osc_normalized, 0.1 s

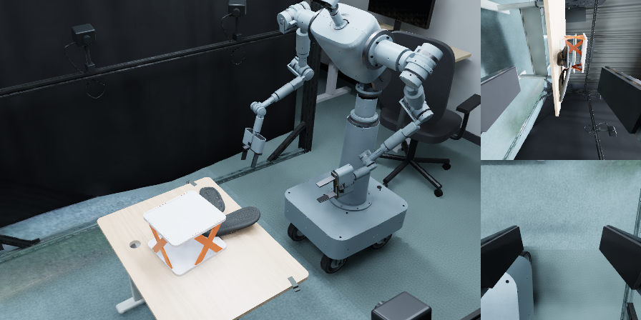R 402 -395 -62, 27 2 -96, 3 -100 -1, 88. L 369 169 81, 99 -8 -14, 14 -3 99, 88. Base. Head 0 48. Camera 1577 1389 1411, -44 -70 -56, -85 53 0

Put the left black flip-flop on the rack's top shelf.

[0.000, 0.000, 0.000, 0.000, 0.000, 0.000, -0.97, 0.000, -0.002, 0.000, 0.000, 0.000, 0.000, -0.99, 0.030, -0.005, 0.000, 0.000, 0.000]
